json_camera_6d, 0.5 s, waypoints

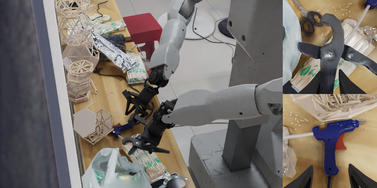R -47 98 1699, -57 77 27, -45 -57 69, 51. L 13 191 1510, -40 62 67, 31 -60 74, 26. Base. Head 0 57. Camera 1215, 0 -77 -63
{"right": {"position": [-0.047, 0.098, 1.699], "rotation": [-0.687, -0.276, -0.672, -0.446, -0.570, 0.690], "gripper": 0.051}, "left": {"position": [0.013, 0.191, 1.510], "rotation": [-0.863, -0.502, -0.052, 0.305, -0.601, 0.738], "gripper": 0.026}, "base": [0.000, 0.000, 0.000], "head": [0.000, 0.998]}

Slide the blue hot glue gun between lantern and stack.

{"right": {"position": [-0.056, 0.111, 1.710], "rotation": [-0.688, -0.270, -0.674, -0.449, -0.571, 0.687], "gripper": 0.052}, "left": {"position": [0.014, 0.190, 1.511], "rotation": [-0.864, -0.501, -0.054, 0.304, -0.603, 0.737], "gripper": 0.000}, "base": [0.000, 0.000, 0.000], "head": [0.000, 0.998]}
